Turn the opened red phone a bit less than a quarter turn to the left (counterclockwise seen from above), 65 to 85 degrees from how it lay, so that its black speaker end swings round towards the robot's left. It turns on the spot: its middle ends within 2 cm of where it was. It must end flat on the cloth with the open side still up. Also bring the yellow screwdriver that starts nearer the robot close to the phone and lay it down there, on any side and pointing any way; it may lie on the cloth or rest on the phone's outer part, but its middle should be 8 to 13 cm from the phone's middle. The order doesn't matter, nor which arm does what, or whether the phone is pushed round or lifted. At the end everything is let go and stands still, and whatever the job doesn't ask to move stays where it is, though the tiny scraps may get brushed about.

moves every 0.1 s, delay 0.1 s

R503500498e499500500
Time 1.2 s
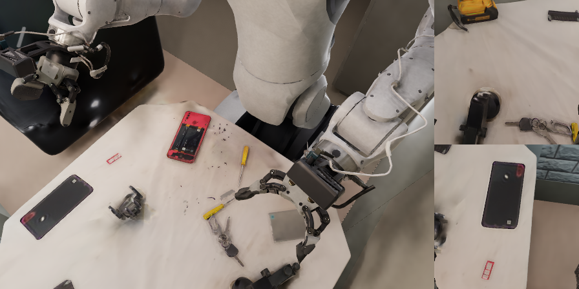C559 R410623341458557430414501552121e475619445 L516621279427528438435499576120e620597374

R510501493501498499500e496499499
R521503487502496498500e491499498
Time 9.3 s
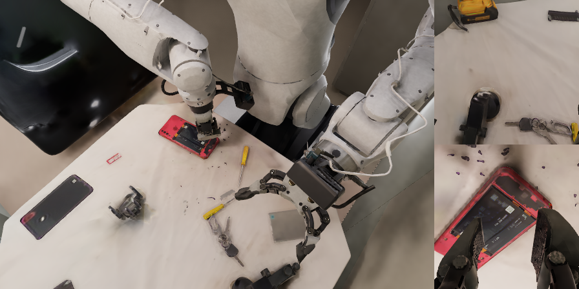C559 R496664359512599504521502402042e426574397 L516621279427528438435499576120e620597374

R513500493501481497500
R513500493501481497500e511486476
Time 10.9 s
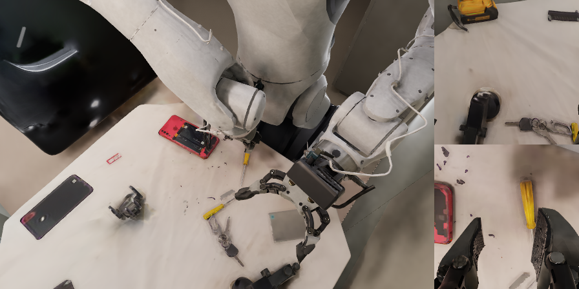C559 R516664351511595529593500464042e457553364 L516621279427528438435499576120e620597374

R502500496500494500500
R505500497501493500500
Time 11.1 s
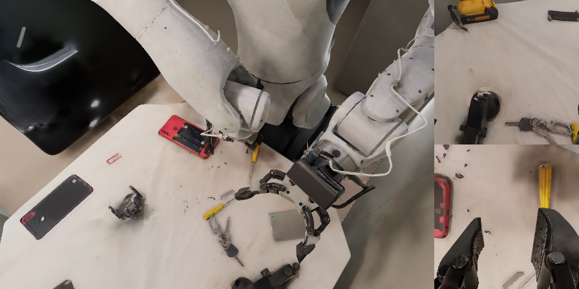C559 R517664350509595530595501469042e460551362 L516621279427528438435499576120e620597374

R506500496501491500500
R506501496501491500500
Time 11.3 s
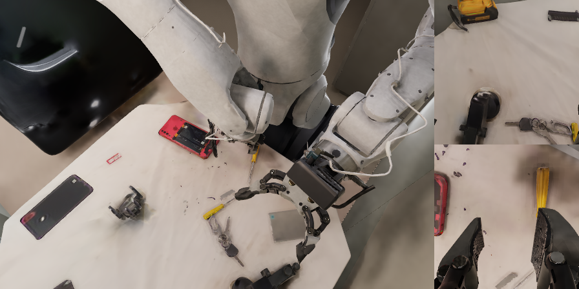C559 R518664350508595532597501474042e463551361 L516621279427528438435499576120e620597374

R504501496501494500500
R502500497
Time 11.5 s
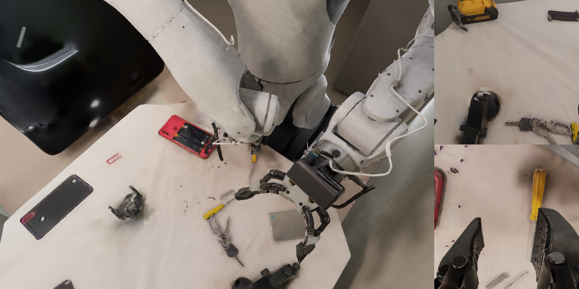C559 R519664350506594533598501480042e466550360 L516621279427528438435499576120e620597374

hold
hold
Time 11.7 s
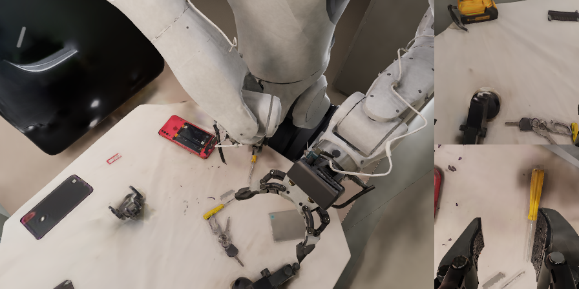C559 R519664349506594533598501481042e467550360 L516621279427528438435499576120e620597374

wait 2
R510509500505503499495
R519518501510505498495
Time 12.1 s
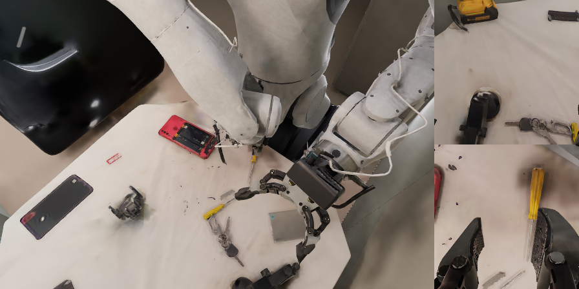C559 R520665349506594534598501480041e468551360 L516621279427528438435499576120e620597374

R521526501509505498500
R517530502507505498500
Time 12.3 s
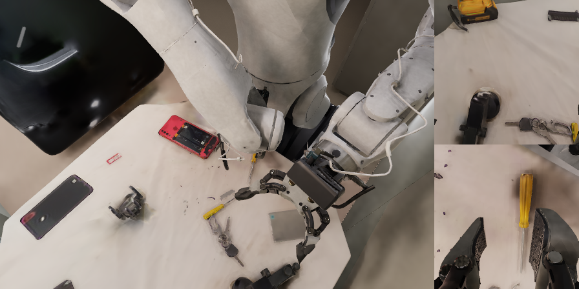C559 R523669349509591540597501477038e471558360 L516621279427528438435499576120e620597374

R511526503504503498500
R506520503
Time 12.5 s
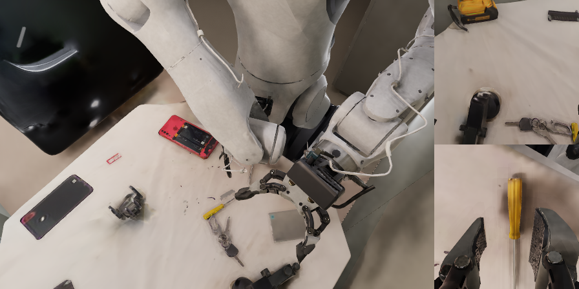C559 R525675349511589543597501475038e473565361 L516621279427528438435499576120e620597374

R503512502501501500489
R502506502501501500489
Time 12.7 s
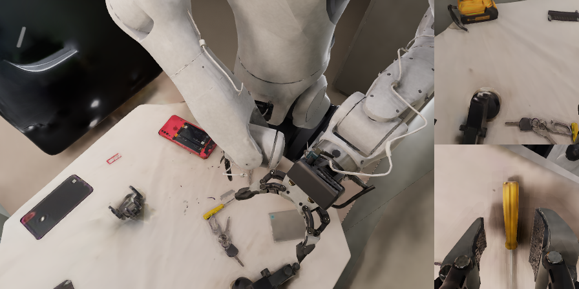C559 R526678349511589544597501474036e474569361 L516621279427528438435499576120e620597374

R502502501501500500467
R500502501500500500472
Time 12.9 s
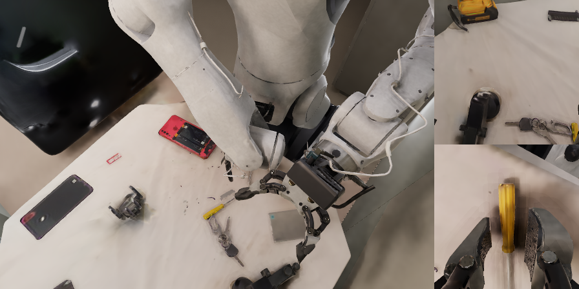C559 R527678349512589544596500474023e474571362 L516621279427528438435499576120e620597374

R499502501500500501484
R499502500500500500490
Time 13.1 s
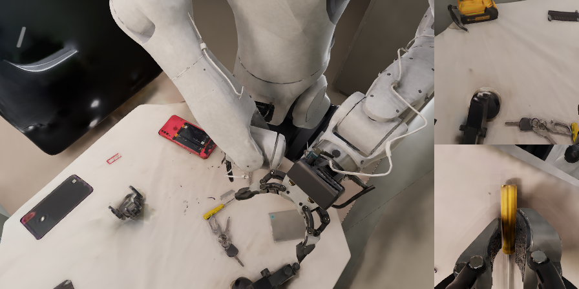C559 R527679349512589545596501474011e474571362 L516621279427528438435499576120e620597374

R499502500500500500491
R499502501500500500490
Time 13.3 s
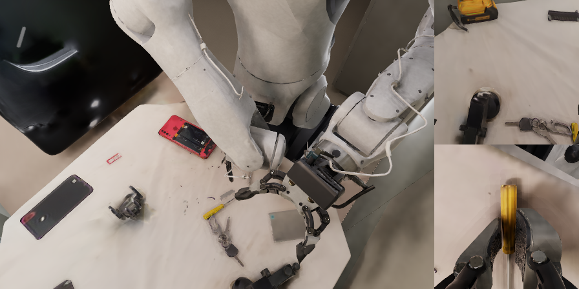C559 R527679349512589545596501474011e474571362 L516621279427528438435499576120e620597374

R499495501
R499488500
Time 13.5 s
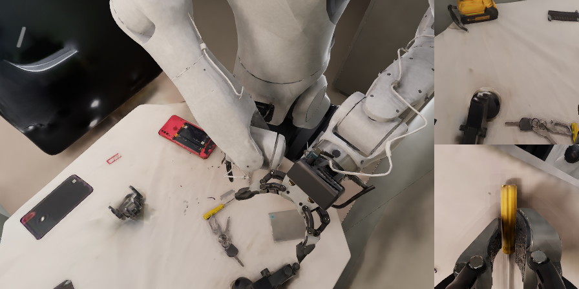C559 R527678349512589545597501474011e474571362 L516621279427528438435499576120e620597374

R500476500
R501469499e485483498
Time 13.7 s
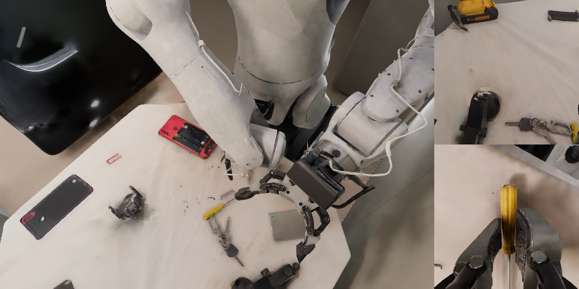C559 R526676349511589545597501474011e472569362 L516621279427528438435499576120e620597374

R501479499e489490500
R502492500
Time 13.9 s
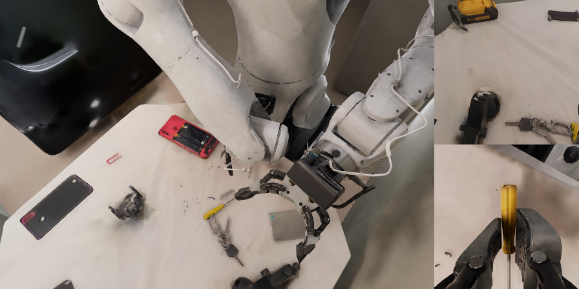C559 R526670349511589545597501474011e470566361 L516621279427528438435499576120e620597374

R501498501
hold
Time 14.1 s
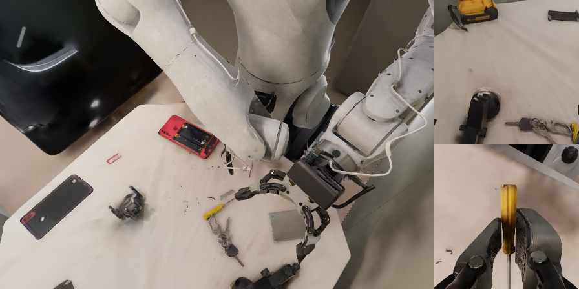C559 R526669349511589545597501474011e470566361 L516621279427528438435499576120e620597374

hold
R486499499500507500490
R471499498500514500491
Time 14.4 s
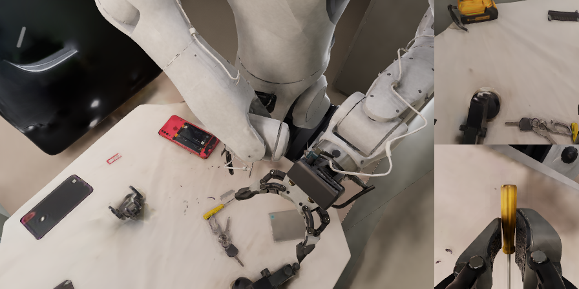C559 R526669349512589544596501472011e468566362 L516621279427528438435499576120e620597374

R476499497500510500491
R478498498500510500491
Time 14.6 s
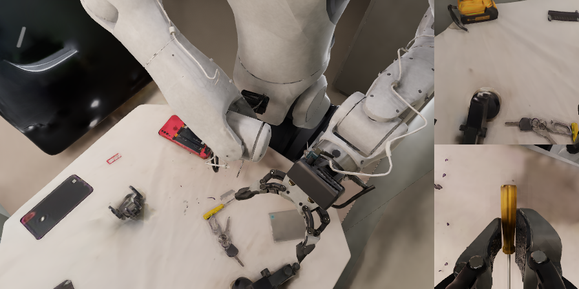C559 R520669348516589543593501464011e461566364 L516621279427528438435499576120e620597374

R473498498500513499491e474490509
R473500497500511500491e480487506
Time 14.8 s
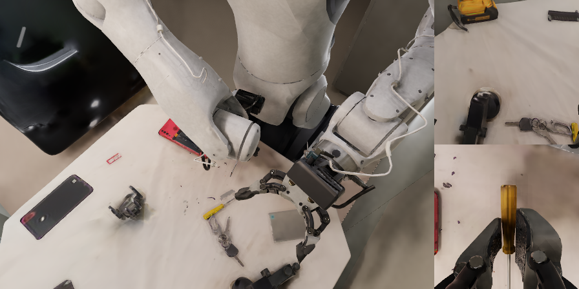C559 R516669348520589542590500457011e457565365 L516621279427528438435499576120e620597374

R471500497500511501491
R469499498500514500491
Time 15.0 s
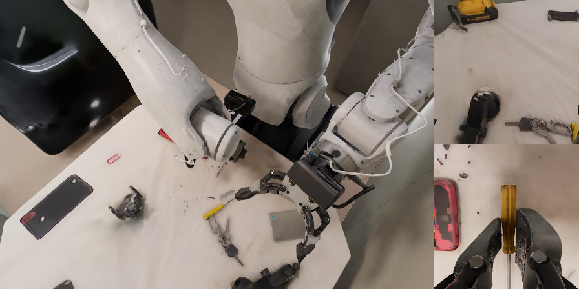C559 R510669348523589540586500450011e452563367 L516621279427528438435499576120e620597374

R473500497500511500491e483487507
R475499497500511500491e488483505
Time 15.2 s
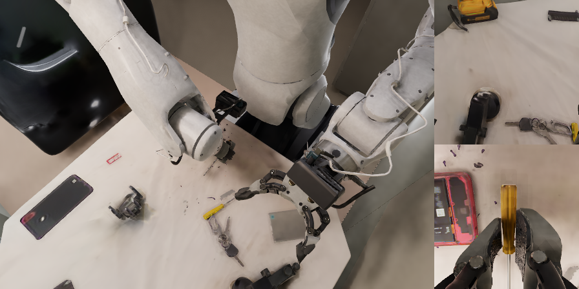C559 R504669347527589538581500441011e447562370 L516621279427528438435499576120e620597374

R467499497500513501491
R471500497500511501490
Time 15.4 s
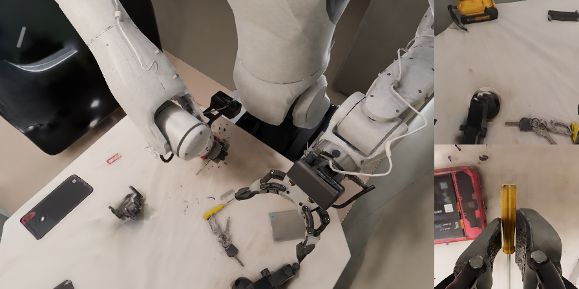C559 R499669347530589535576500435011e445559371 L516621279427528438435499576120e620597374

R473500497500512500491
R470499497500514500491e486486509
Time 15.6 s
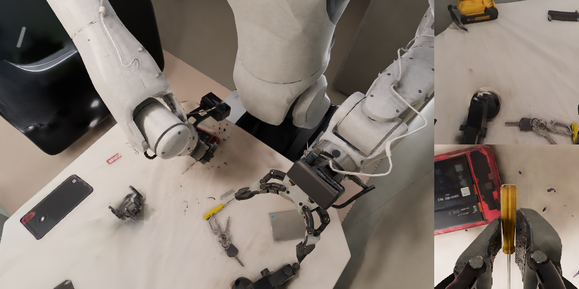C559 R493669346532589533571501429011e441558374 L516621279427528438435499576120e620597374

R473500497500511501491e493484504
R471501498500511502491
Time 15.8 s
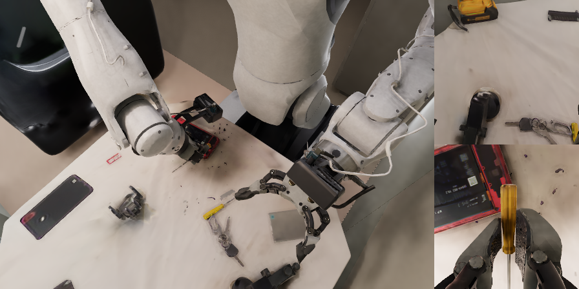C559 R488669346536589530563500423011e438556376 L516621279427528438435499576120e620597374

R468502497500514500491
R472502498500511500491
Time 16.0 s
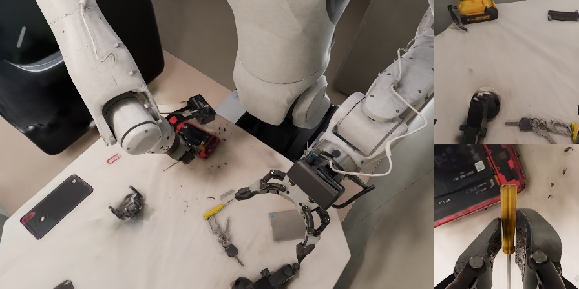C559 R483669345537589527557501418011e436554377 L516621279427528438435499576120e620597374

R479512497500509500491e497502503
R482521497500509500491e502509499
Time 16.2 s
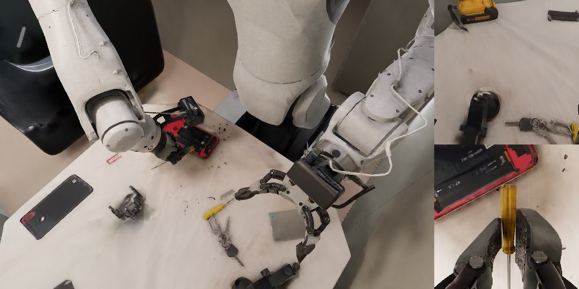C559 R478670345540589524551500414011e434555380 L516621279427528438435499576120e620597374

R485524500500505501491
R495520501
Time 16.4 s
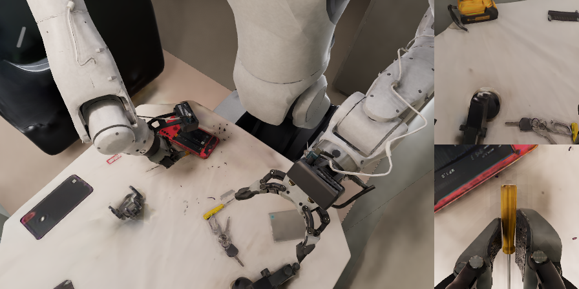C559 R474674344540589521546500411011e434556380 L516621279427528438435499576120e620597374

R501512501
R501506501
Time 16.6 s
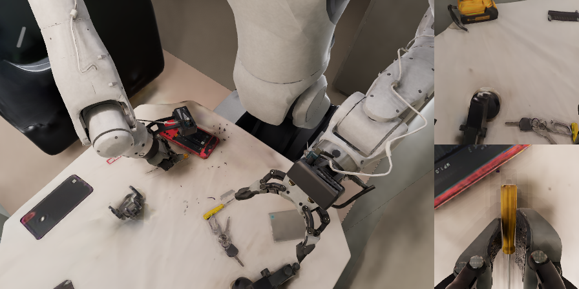C559 R473677345541589521545500411011e434559379 L516621279427528438435499576120e620597374

R501502500500500500521
R500501500500500500521
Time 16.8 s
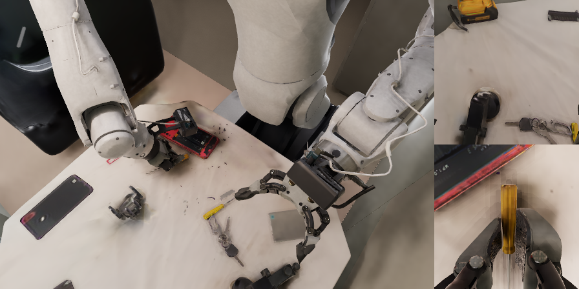C559 R473678345541589521545500411012e435559379 L516621279427528438435499576120e620597374

R500489500500500500517
R500478500e498478499
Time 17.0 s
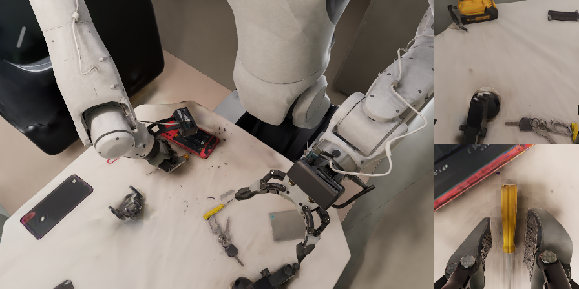C559 R473678345541589521545501411029e434559379 L516621279427528438435499576120e620597374

R502460499e495463502
R503449501
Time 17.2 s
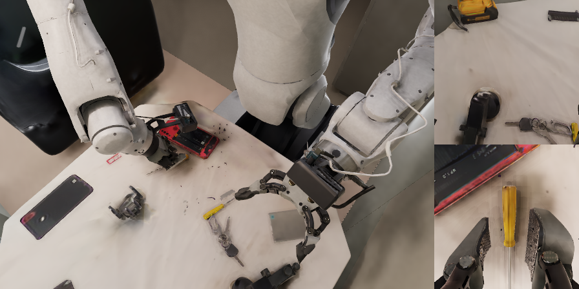C559 R474672345541589521545501411030e434554380 L516621279427528438435499576120e620597374

R507442502
R509441503
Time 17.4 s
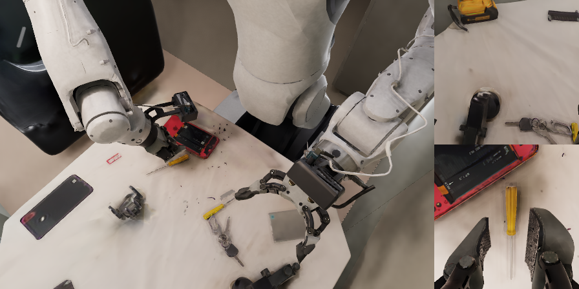C559 R475662346541589522545501411030e432545381 L516621279427528438435499576120e620597374

R506463501
R502487499e503486500
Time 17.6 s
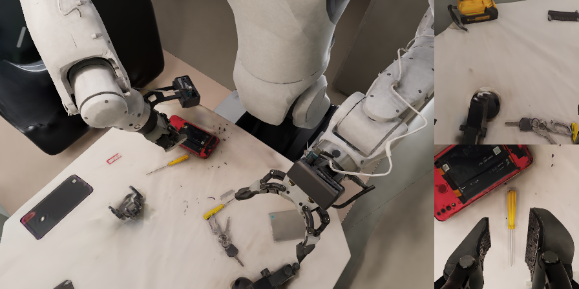C559 R477651346541589521545501411030e431538384 L516621279427528438435499576120e620597374

Re504495497
hold
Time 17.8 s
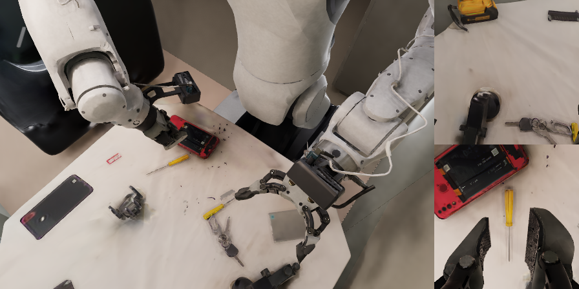C559 R477650346541589521545500411030e431535384 L516621279427528438435499576120e620597374

hold
hold
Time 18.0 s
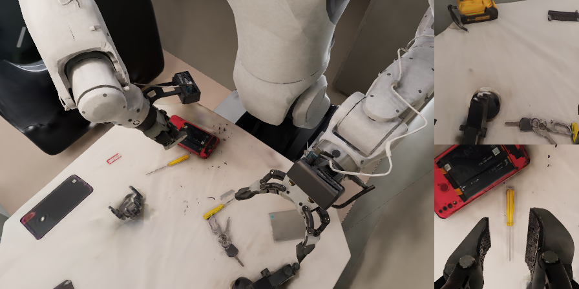C559 R477650346541589521545500411030e432535384 L516621279427528438435499576120e620597374

hold
hold
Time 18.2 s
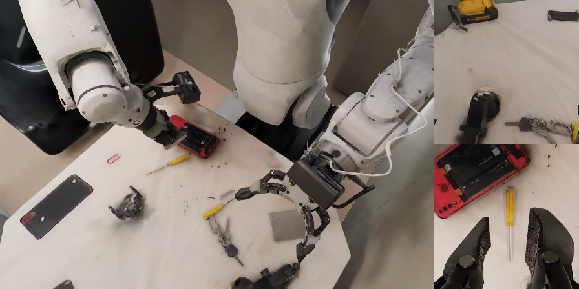C559 R477650346541589521545500411030e432535383 L516621279427528438435499576120e620597374

hold
hold
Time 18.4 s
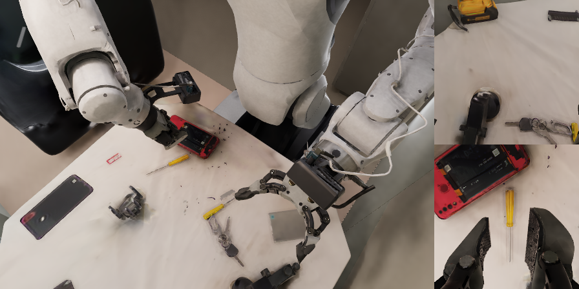C559 R477650346541589521545500411030e432535383 L516621279427528438435499576120e620597374

hold
hold
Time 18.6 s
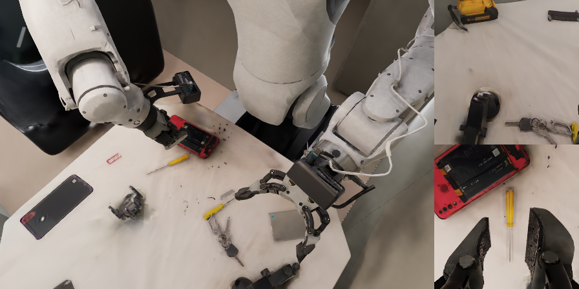C559 R477650346541589521545500411030e432535383 L516621279427528438435499576120e620597374

hold
hold
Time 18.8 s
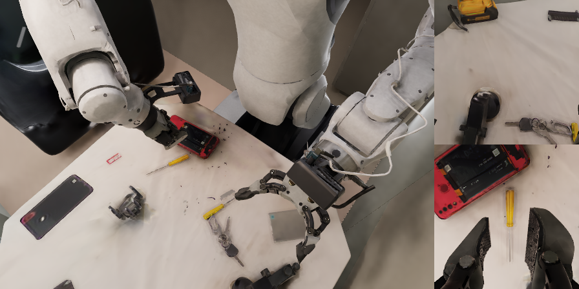C559 R477650346541589521545500411030e432535383 L516621279427528438435499576120e620597374

hold
hold
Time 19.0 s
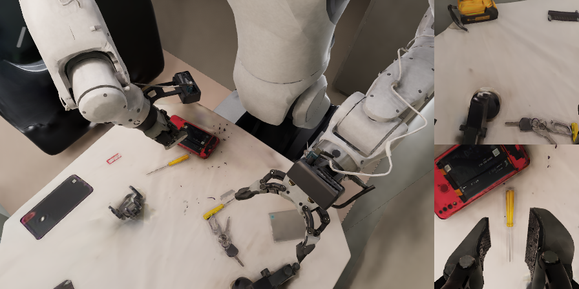C559 R477650346541589521545500411030e432535383 L516621279427528438435499576120e620597374

done
